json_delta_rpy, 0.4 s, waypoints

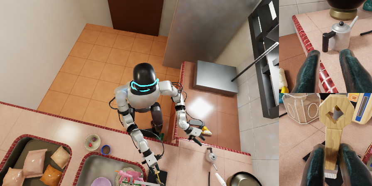R 448 18 229, 89 34 -31, 36 -93 1, 15. L 319 354 167, 70 67 -25, 69 -72 0, 25. Camera 371 -66 1127, -43 5 -90, 12 99 0

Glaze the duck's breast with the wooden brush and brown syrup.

{"right": {"position": {"x": 14.4, "y": 2.1, "z": -1.4}, "rotation": {"roll": 0.0, "pitch": 0.0, "yaw": 0.1}, "grip": 0.00}, "left": {"position": {"x": 0.1, "y": -0.3, "z": 0.0}, "grip": 0.35}}
